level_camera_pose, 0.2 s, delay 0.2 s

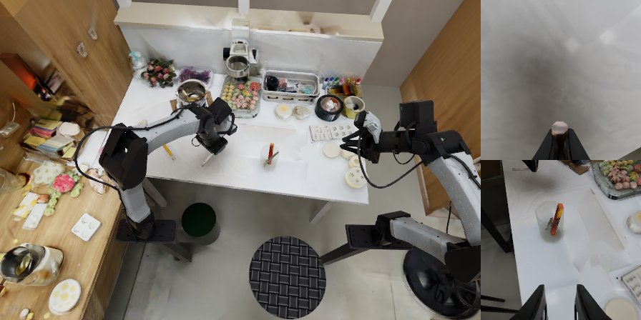R 298 669 399, -75 58 32, 40 0 92, 22. L -106 851 490, 10 99 13, 72 2 -69, 8. Camera 933, -2 89 46, 100 2 0
R574667350425558532540500592022 L474713372510599513572502431008

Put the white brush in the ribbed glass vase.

R574667350425558532540500592021 L490695370538585537567503426000
